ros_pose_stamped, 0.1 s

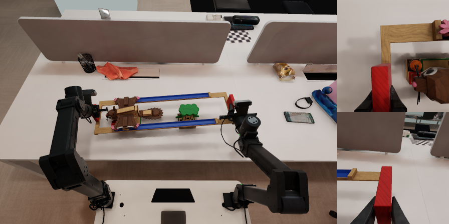R 410 -298 184, 98 6 -19, 7 -100 4, 16. L 374 389 154, 46 0 -89, 7 -100 4, 16. Camera -93 41 915, 53 -2 -85, 0 -100 2
right_pose: {position: {x: 0.4103, y: -0.2978, z: 0.1842}, orientation: {x: -0.770, y: -0.040, z: -0.637, w: 0.007}}
right_gripper: {position: 0.0159}
left_pose: {position: {x: 0.3739, y: 0.3887, z: 0.1543}, orientation: {x: 0.971, y: 0.041, z: 0.236, w: 0.012}}
left_gripper: {position: 0.0160}

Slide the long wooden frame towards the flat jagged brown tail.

right_pose: {position: {x: 0.4100, y: -0.2988, z: 0.1617}, orientation: {x: -0.767, y: -0.038, z: -0.641, w: 0.014}}
right_gripper: {position: 0.0000}
left_pose: {position: {x: 0.3757, y: 0.3870, z: 0.1424}, orientation: {x: 0.970, y: 0.039, z: 0.239, w: 0.006}}
left_gripper: {position: 0.0000}
